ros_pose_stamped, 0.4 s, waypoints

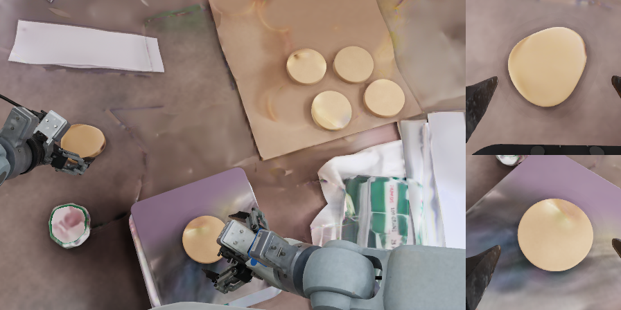R 255 69 159, 23 60 -77, 94 -35 0, 101. L 440 382 44, 41 -23 -88, -48 -88 1, 101. Camera 99 24 1192, 29 3 -96, 10 -99 0
right_pose: {position: {x: 0.2551, y: 0.0687, z: 0.1589}, orientation: {x: -0.773, y: -0.535, z: -0.281, w: 0.194}}
right_gripper: {position: 0.1010}
left_pose: {position: {x: 0.4400, y: 0.3817, z: 0.0438}, orientation: {x: 0.940, y: -0.240, z: 0.236, w: 0.064}}
left_gripper: {position: 0.1013}

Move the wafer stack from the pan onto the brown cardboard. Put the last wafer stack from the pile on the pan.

right_pose: {position: {x: 0.2631, y: 0.0873, z: 0.1301}, orientation: {x: -0.774, y: -0.534, z: -0.279, w: 0.194}}
right_gripper: {position: 0.1014}
left_pose: {position: {x: 0.4529, y: 0.3759, z: 0.0119}, orientation: {x: 0.940, y: -0.241, z: 0.235, w: 0.062}}
left_gripper: {position: 0.1012}
